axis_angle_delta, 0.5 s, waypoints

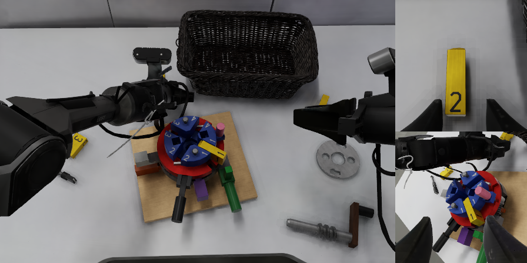R 274 -154 246, 36 82 -45, 52 -58 -63, 39. L 474 76 25, 64 -4 -77, -6 -100 0, 30. Camera -9 9 698, 50 -1 -87, -1 -100 1

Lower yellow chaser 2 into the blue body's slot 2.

right position: 0.0 0.0 0.0; rotation: 0.08 0.83 0.55 0.1; gripper: 4.0
left position: 0.1 0.4 0.1; rotation: -0.29 -0.88 0.36 0.4; gripper: 3.1
